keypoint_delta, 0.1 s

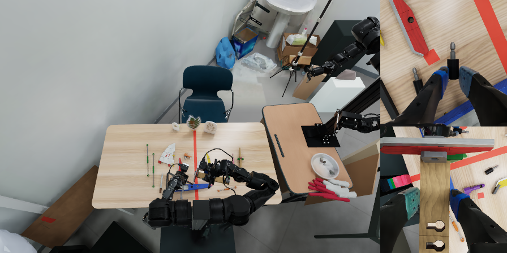R 87 1099 309, -46 89 3, 29 11 95, 32. L -33 1281 363, 20 87 45, 91 1 -42, 12. Camera 1329, 1 87 50, 100 -1 0

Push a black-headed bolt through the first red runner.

R500500500509504530491497470 L495492497490499508513499498
